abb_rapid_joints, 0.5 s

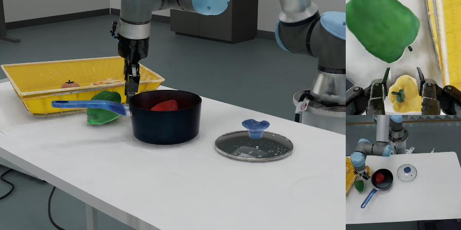R joints 111 -113 -104 -55 77 26, 609 22 57, 7 -22 -97, -10 -97 21, 41. Camera 835 1411 479, -23 -92 -32, -97 24 -1
MoveAbsJ [110.7,-113.0,-103.5,-54.6,76.6,25.8], vmax, fine, tool0;
g_MoveTo 40.6;

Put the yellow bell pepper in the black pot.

MoveAbsJ [110.5,-113.8,-103.8,-53.5,76.5,25.6], vmax, fine, tool0;
g_MoveTo 40.0;
